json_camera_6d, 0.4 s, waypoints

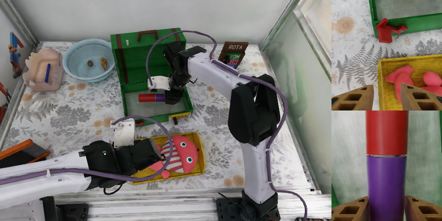R 10 -53 765, -30 43 85, -3 -90 44, 32. L -116 110 608, -5 -15 99, 100 -6 4, 27. Camera 702, 6 -48 -88
{"right": {"position": [0.010, -0.053, 0.765], "rotation": [-0.952, -0.106, -0.288, -0.034, -0.897, 0.441], "gripper": 0.032}, "left": {"position": [-0.116, 0.110, 0.608], "rotation": [-0.049, -0.988, -0.149, 0.998, -0.056, 0.043], "gripper": 0.027}}

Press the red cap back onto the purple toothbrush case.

{"right": {"position": [0.007, -0.030, 0.790], "rotation": [-0.958, -0.114, -0.264, -0.028, -0.878, 0.478], "gripper": 0.022}, "left": {"position": [-0.124, 0.122, 0.609], "rotation": [-0.073, -0.991, -0.109, 0.989, -0.086, 0.121], "gripper": 0.027}}
